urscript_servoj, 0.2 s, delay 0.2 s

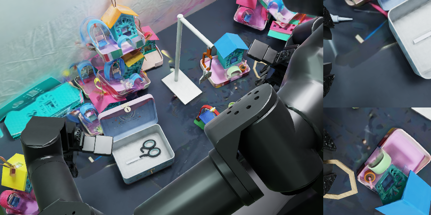R joints -26 -61 85 -135 -89 24 -83, 198 -207 91, 38 -18 -91, 27 -91 30, 5. L joints -38 66 -58 -83 -36 -29 -57, 401 404 90, 9 -4 -100, -67 74 -9, 35. Camera -22 469 1084, 33 -33 -89, -70 -71 0
servoj([-0.4600, -1.0633, 1.4827, -2.3495, -1.5579, 0.4185, -1.4474]) # right
rq_move(238) # right
servoj([-0.6627, 1.1556, -1.0135, -1.4477, -0.6308, -0.4994, -0.9889]) # left
rq_move(145) # left

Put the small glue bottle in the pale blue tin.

servoj([-0.3582, -1.0328, 1.5346, -2.3530, -1.2938, 0.2791, -1.5335]) # right
rq_move(255) # right
servoj([-0.8279, 0.9180, -1.0643, -1.0986, -0.7884, -0.7018, -0.9028]) # left
rq_move(143) # left
